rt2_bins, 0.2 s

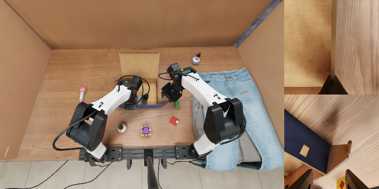R 294 -109 103, -12 28 -95, -75 -65 -10, 33. L 275 92 61, -1 0 -100, -100 4 1, 2. Camera 43 25 826, 36 0 -93, -3 -100 -1

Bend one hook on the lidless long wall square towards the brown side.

0 130 129 115 129 126 130 161 128 128 128 128 128 128 255
